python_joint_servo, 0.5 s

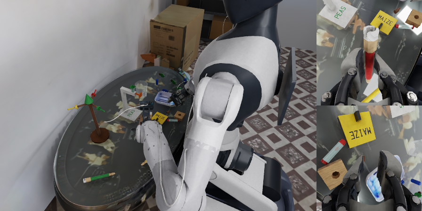R joints -50 -22 -9 -127 -78 18 39, 307 -134 108, 59 37 -72, 80 -32 50, 23. L joints 94 -37 -51 -118 57 -15 -22, 319 98 172, 41 -70 -59, -87 -50 0, 15. Camera -47 700 958, 34 -64 -69, -89 -47 0
right.servo_j([-0.866, -0.390, -0.152, -2.224, -1.366, 0.307, 0.689])
right.gripper.move(0.023)
left.servo_j([1.647, -0.644, -0.889, -2.061, 0.989, -0.260, -0.375])
left.gripper.move(0.015)

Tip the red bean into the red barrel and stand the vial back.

right.servo_j([-0.841, -0.494, -0.058, -2.222, -1.028, 0.356, 0.959])
right.gripper.move(0.024)
left.gripper.move(0.000)
